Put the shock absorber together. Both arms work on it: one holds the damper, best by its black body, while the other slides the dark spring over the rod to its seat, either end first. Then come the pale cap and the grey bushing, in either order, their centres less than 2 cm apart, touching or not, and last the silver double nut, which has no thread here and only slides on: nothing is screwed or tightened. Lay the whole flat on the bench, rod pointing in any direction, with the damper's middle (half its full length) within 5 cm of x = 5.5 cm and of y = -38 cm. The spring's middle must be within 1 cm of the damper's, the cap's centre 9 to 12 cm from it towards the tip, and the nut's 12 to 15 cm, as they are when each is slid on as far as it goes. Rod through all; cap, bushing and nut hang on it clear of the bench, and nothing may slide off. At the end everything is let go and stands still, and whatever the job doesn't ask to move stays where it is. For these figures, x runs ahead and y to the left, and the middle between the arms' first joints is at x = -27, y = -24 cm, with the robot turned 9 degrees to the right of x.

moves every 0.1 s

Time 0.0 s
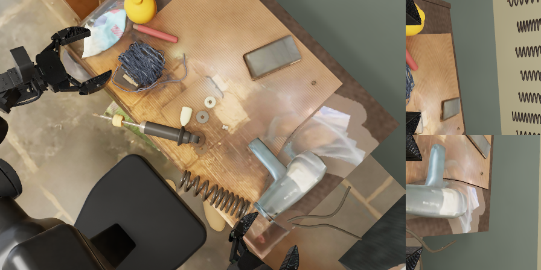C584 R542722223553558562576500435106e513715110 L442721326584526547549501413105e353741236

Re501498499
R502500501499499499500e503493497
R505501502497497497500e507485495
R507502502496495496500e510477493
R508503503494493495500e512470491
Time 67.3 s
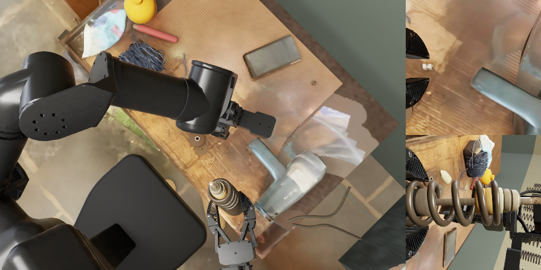C584 R513734240486528595596480520059e495712097 L515752283517598494468500405025e441639283

L506509498499499501500
L504507499500499502500
L502506500
L502507500501499502500e502518510
L501507501e501521513
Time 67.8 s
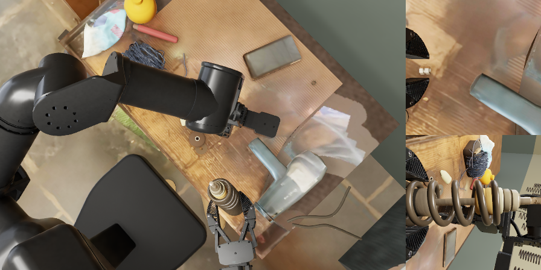C584 R513734240486528595596480520059e495712097 L516755284514599496469501405025e444645285

L504507495
L503505497500500501500
L501502499
L500501498e499507505
Le498507507
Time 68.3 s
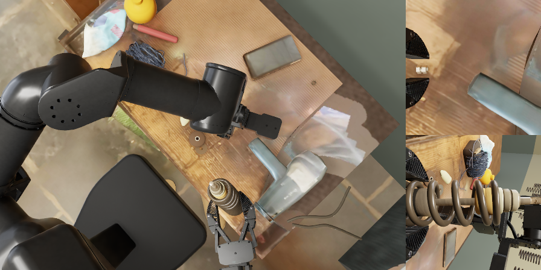C584 R513734240486528595596480520059e495712097 L516757284513599497469501405025e444649287

L502501497
L502500498
hold
hold
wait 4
L500514500500499500500
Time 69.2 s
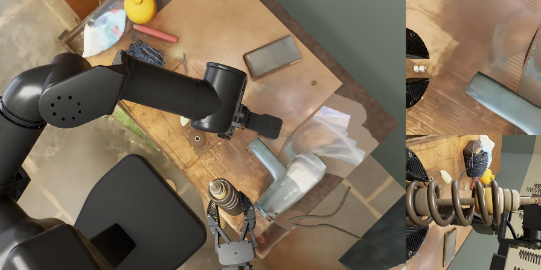C584 R513734240486528595596480520059e495712097 L517757283513599496470500405025e444651288

L500527500500497500500
L498524500
L499514500e498519510
L502504501500500499474e497513509
L501502497498500499474
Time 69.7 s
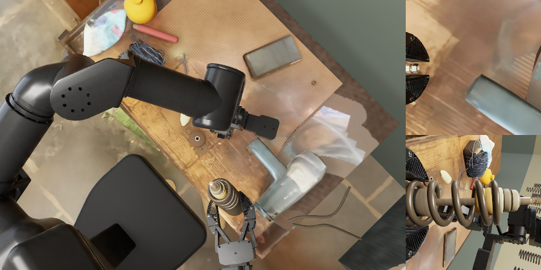C584 R513734240486528595596480520059e495712097 L517765283513599496472500404015e445658290

L501499499500500500483
L500500500500500500487
L500500500500500500487
L500500501500500500487
L500494500499499498490
L499488499499499496490
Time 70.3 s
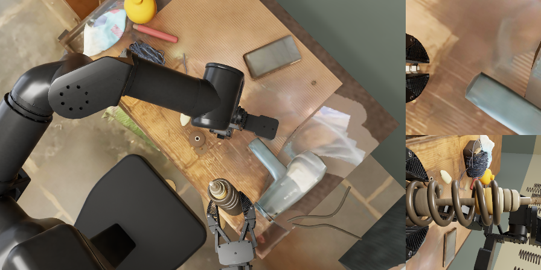C584 R513734240486528595596480520059e495712097 L516764283514599496472500404014e442657292

L498477498498498491490
L497470495497497486490
L495468493496497483490e449496535
L494469490495497482490e445502533
L493470488494497482490
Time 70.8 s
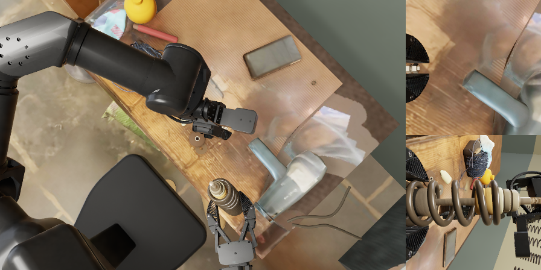C584 R513734240486528595596480520059e495712097 L515750281540591491478501402014e421655306

L491470488494497482490
L492470488495496481490
L491470488495496481490
L490472487495497482490
L490472488495496482490
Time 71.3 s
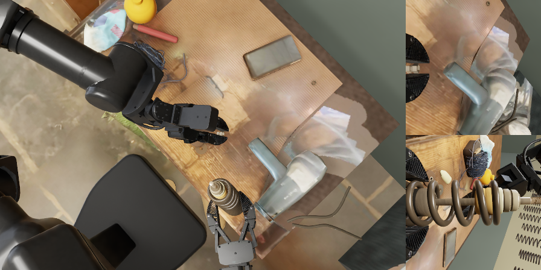C584 R513734240486528595596480520059e495712097 L511735276569572488485499401014e396661314

L490472487494496482490
L490472486494496482490
L490473487495496482490
L489474486495497482490
L489475486494496482490
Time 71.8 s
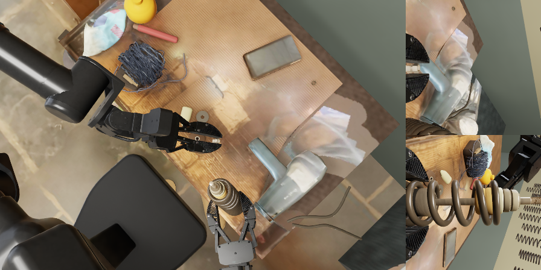C584 R513734240486528595596480520059e495712097 L507719270590543489490495401014e377671314

L489475486494496482490
L488476486494496483490
L489477487493496483490
L489477485493496483490
L489478485494496483490
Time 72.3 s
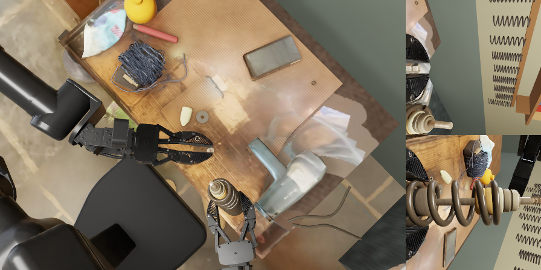C584 R513734240486528595596480520059e495712097 L503704264599509493494489401014e370681312

L490478484494497483490
L491479484493497483490
L492480484493496483490
L492481484494496484490
L496483481494497484490e540523502
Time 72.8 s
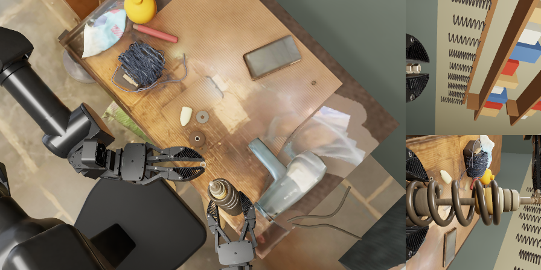C584 R513734240486528595596480520059e495712097 L498691256597476501496481402014e380691313

L499485481494497484490e546526499
L502494485496498490490
L502499492498499495490
L502499496499499496490
L501499498
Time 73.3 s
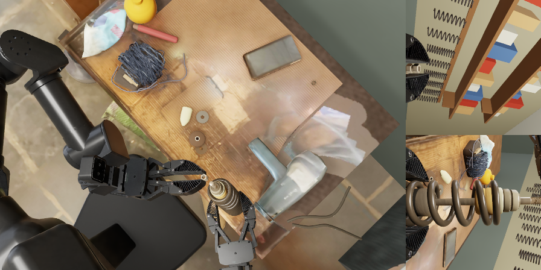C584 R513734240486528595596480520059e495712097 L499688250593462505496477403014e393699312

hold
hold
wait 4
L502499498
L504498497
L505499497
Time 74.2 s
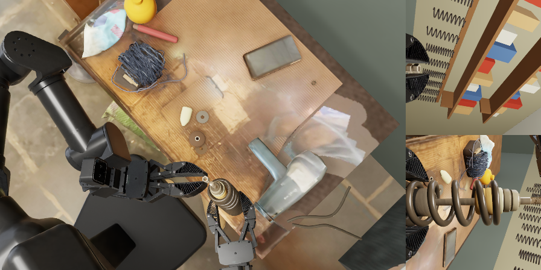C584 R513734240486528595596480520059e495712097 L500688249592462505496477403014e395700312

L504500498
L504500498
L505501497
L504501498
L502502500
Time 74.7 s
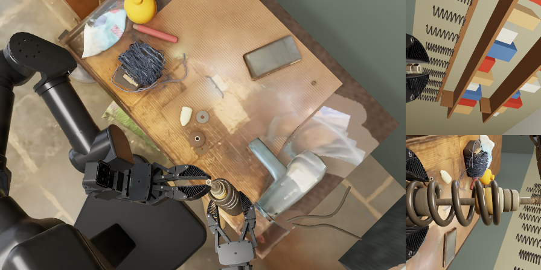C584 R513734240486528595596480520059e495712097 L501687248592462505495477403014e398701312

L501502501
hold
hold
hold
hold
L500502501
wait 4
L500501499
L501502499
L501503499
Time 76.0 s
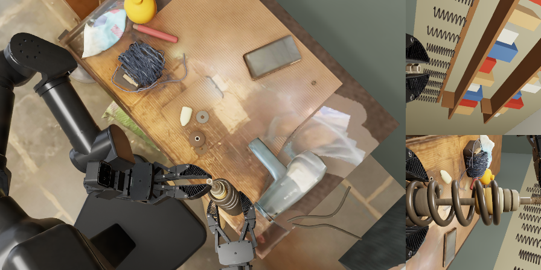C584 R513734240486528595596480520059e495712097 L502689248592462505496477403014e398701311

L501503499
L501503499
hold
hold
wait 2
L501506498
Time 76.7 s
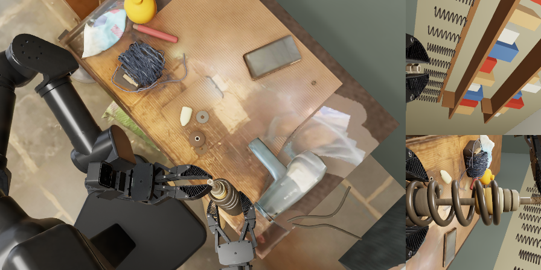C584 R513734240486528595596480520059e495712097 L502690248592462505496477403014e398702311

L503511497
L503510498
L502508498
L502507498
L502508498
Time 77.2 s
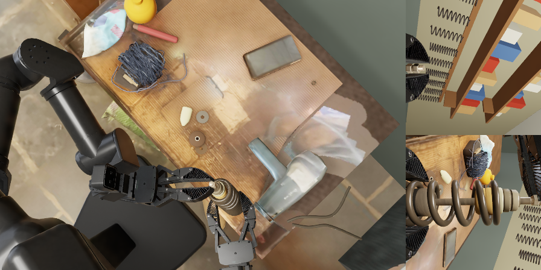C584 R513734240486528595596480520059e495712097 L503694246592462505496477403014e400705310

L502506499
L501504499
L501504499
L501505499
L502506499
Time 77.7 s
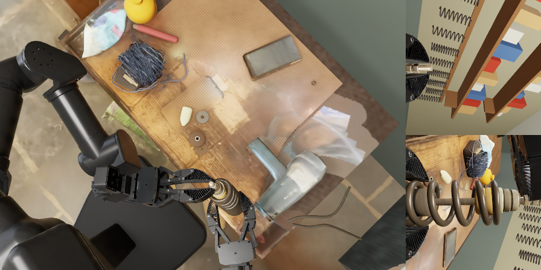C584 R513734240486528595596480520059e495712097 L504697246592462505496477403014e401706309

L501504500
L500502500499500500516
L500500500499500500516
L500500500500500500514
L500500500500500500506
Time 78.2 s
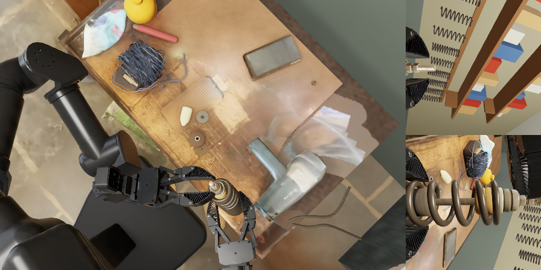C584 R513734240486528595596480520059e495712097 L504697246592462505496476403028e401707309

hold
hold
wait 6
L491495502
L481491503
L471478506
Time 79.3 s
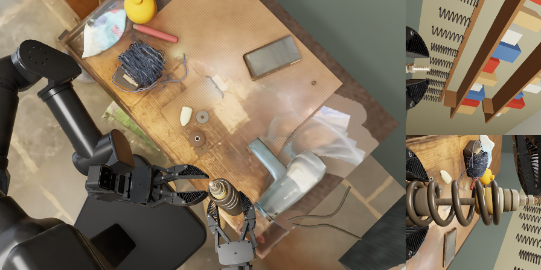C584 R513734240486528595596480520059e495712097 L499695247592462505496476403029e397705310

L466467509
L472467508
L480475506
L490487503
L497495500
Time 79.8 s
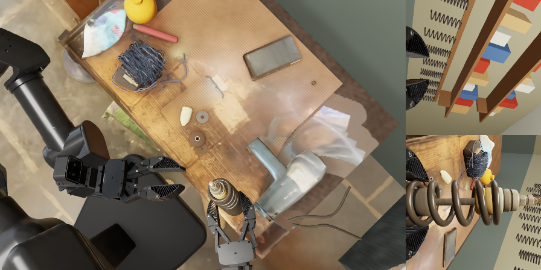C584 R513734240486528595596480520059e496712097 L488683250592462505496476403029e383697312

hold
hold
R497502503496498498490 L496495501
R494504505493496496490 L492491502
R492505506492494495490 L490488502
R494504505494496496490 L493491502
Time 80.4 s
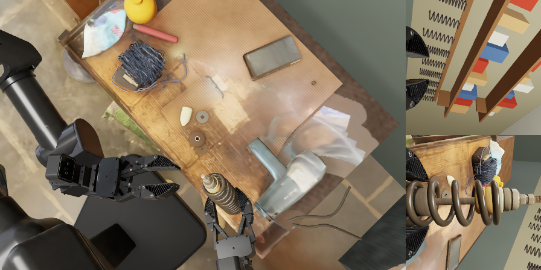C584 R511735241482536591594478527059e504709099 L486680251592462505496476403029e379695312

R495504505493496496490 L493491502
R494506506492495495490 L492490502
R494506506491495494490 L490489502
R496504504494497496490 L492492502
R497505504494496496490 L493492502
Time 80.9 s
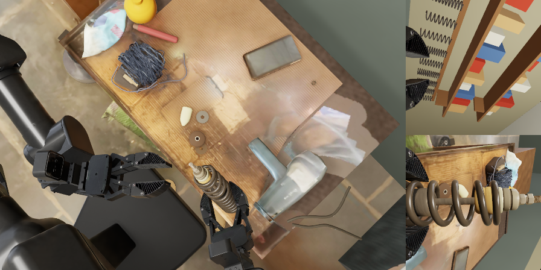C584 R508738244479549585590476536059e516703105 L482676252592462505496476403029e372691312

R496506506492496496490e531476519 L492490502
R497506506491495494490e529484523 L490488502
R498504504493496495490 L492491502
R499504505494497496490 L493491502e488490497
R497505506493497496490 L492490502e485490496
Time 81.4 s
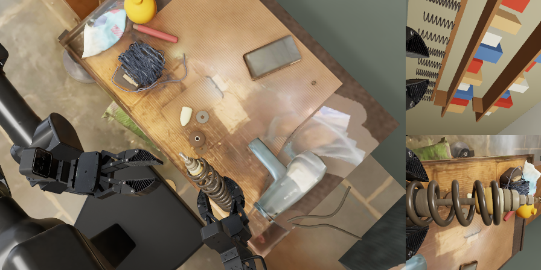C584 R505741245477562575585476546059e526701115 L478671253593462505496476403029e365688310

R497506506492496496490 L490487502
R498504505494497497490 L492491502
R498506505491497496490 L496496501
R497510505487495494490
R497506505491496495490
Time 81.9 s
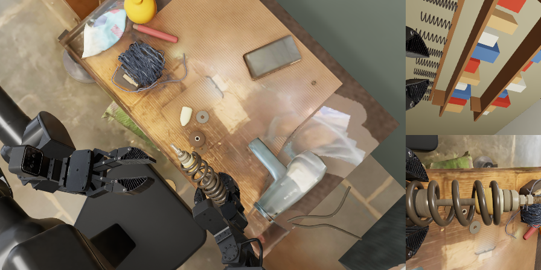C584 R503746247477576561580480556059e533708132 L476668254592462505496476403029e359686308

R499505506492496496490
R500510504488496495490
R501507505491497495490
R502507503491497495490e513484533
R503510501488497495490e513480536
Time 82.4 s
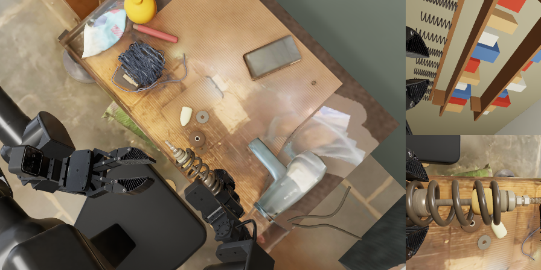C584 R501751247478587544575486565059e538705149 L476668254592462505496476403029e359686308

R505507502490498496490
R505506502491499495490
R505508500490499494490
R504507501491498494490
R504502502495499496490 Le504496502
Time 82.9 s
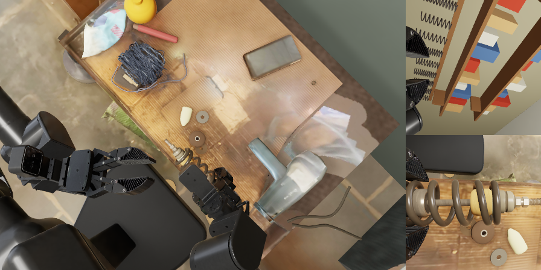C584 R501756246483594528572492569059e541698164 L476668254592462505496476403029e359686308

R506502500496501495490 Le504496502
R508504499495501493490
R509503499494501492490
R510503500494501493490
R508501501496501495490
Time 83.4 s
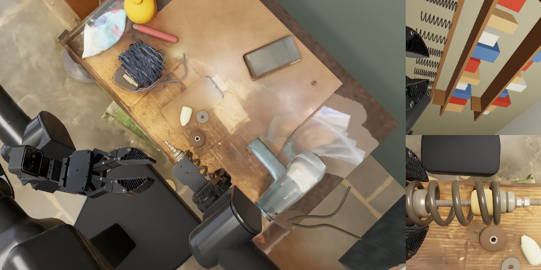C584 R502759245491598519571493570059e543687173 L476668253592462505496476403029e360685308

R508501503498501495490
R506502501497500495490
R506502501496500495490e497482516
R506501501496501495490e497482516
R507501502497501495490
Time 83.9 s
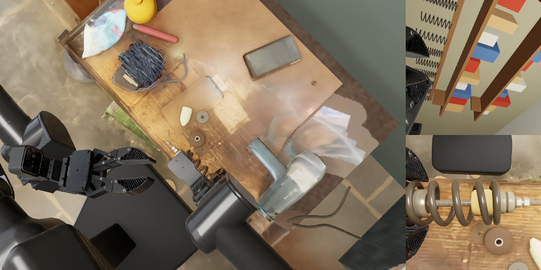C584 R503761244498599513571493570059e542680180 L476668254592462505496476403029e360685308

R507502502497501495490
R505502500497500495490
R505502500497500496490e496484513
R506502501497501496490e496483511
R507502501498501496490
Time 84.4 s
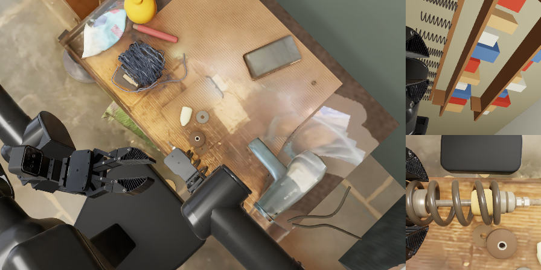C584 R503763244503600508570492571059e540675186 L476668254592462505496476403029e360685308

R506500501499500497490 Le504496502
R505500500e497485505 Le504496503
R505501500499500498490e496481506
R506501500499500497490
R505500500
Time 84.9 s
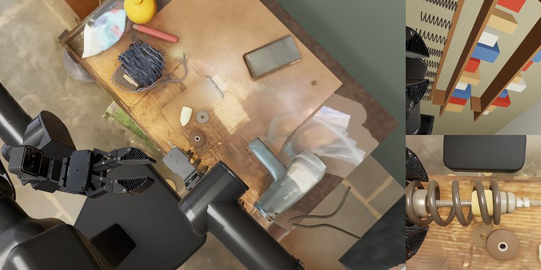C584 R503764244505600507570492571059e539670187 L476668254592462505496476403029e361684309

R505499500e498494503
R505500500e499494502
R505500500
R505499500
R505499500
R505500500
R505500500
R505499500
R505499500
R505500500
R504500500
R505499500
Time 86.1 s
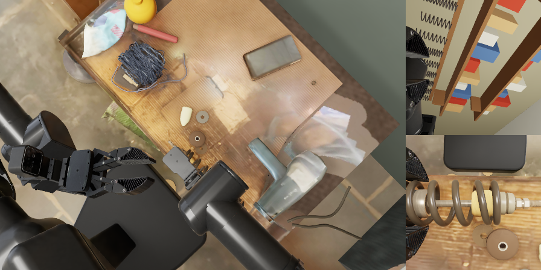C584 R504764245505600507570492571059e539669188 L476668254592462505496476403029e361684309

R505499500499501499518
R505500500499501499518
R504500499499501499516
R503501497499500499508
R503501497
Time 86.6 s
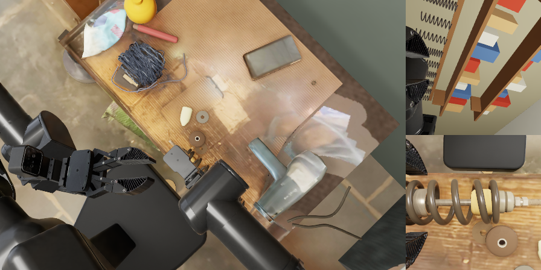C584 R504763245505600507570491571076e538668188 L476668254592462505496476403029e361684309

R503501497
R503502497
R503502497
R503496496
R503490496
R503486497e497477499
R503485497e496473499
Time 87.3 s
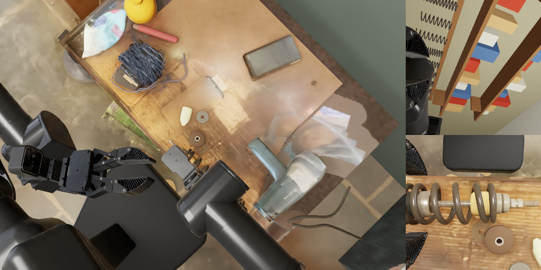C584 R503759245505600508570491571076e538664188 L476668254592462505496476403029e361684309

R506485497
R504490496
R503491496498501499506e495479499
R503488496498501499506e493474498
R506485497499500498505
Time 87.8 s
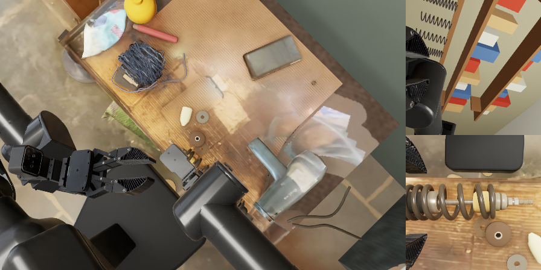C584 R503752245505600507570491571081e535653187 L476668254592462505496476403029e361684309

R504486497
R503487496
R504490497e493479496
R504495497e494482497
R506499496
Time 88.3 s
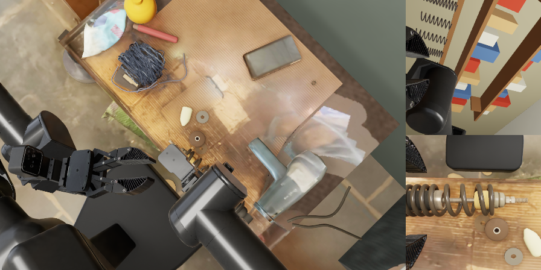C584 R504746245506600508570490571082e533646185 L476668254592462505496476403029e361684309

R503502495
R503502496
R503502497
R503502497
R503502497
R503502497
R503502497
R503501498
R502501499
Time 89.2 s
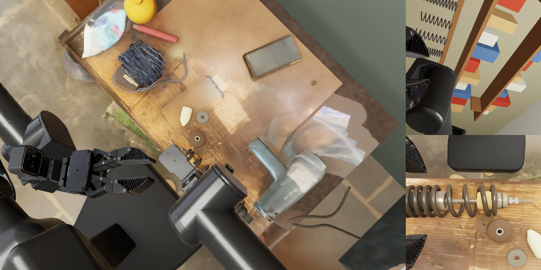C584 R504747244506600507570491571082e533646185 L476668254592462505496476403029e361684309

hold
hold
hold
hold
hold
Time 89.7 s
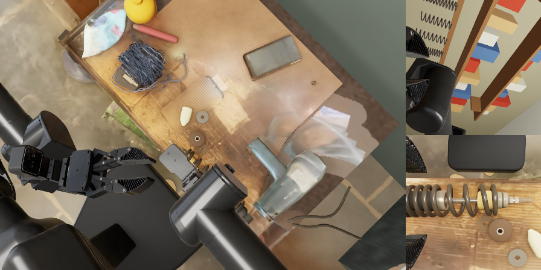C584 R504747244506600506570491571082e533646185 L476668254592462505496476403029e361684309

hold
hold
hold
hold
hold
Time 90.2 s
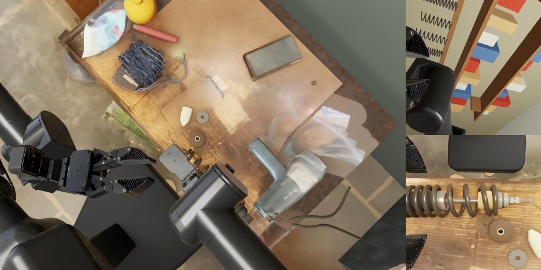C584 R504747244506600506570491571082e533646185 L476668254592462505496476403029e361684309

done
